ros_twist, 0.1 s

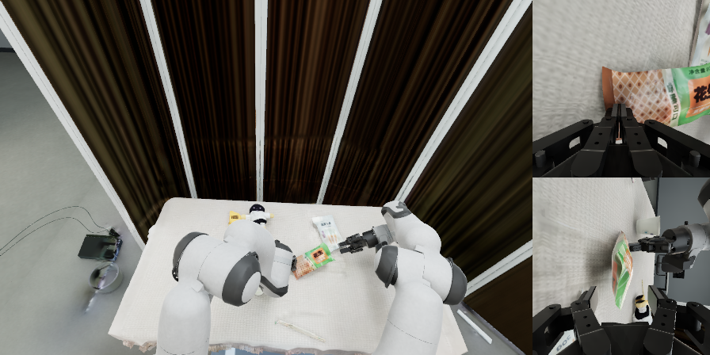R 565 -281 91, -21 91 -37, -7 36 93, 56. L 480 -56 34, 22 -57 -79, 28 -74 61, 1. Camera -45 60 1150, 70 3 -72, 6 -100 3

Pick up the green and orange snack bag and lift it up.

right_twist: {linear: {x: -0.031, y: 0.053, z: -0.021}, angular: {x: 0.08, y: 0.19, z: -0.09}}
right_gripper: {position: 0.056}
left_twist: {linear: {x: -0.004, y: 0.001, z: -0.005}, angular: {x: 0.00, y: 0.00, z: 0.00}}
left_gripper: {position: 0.000}
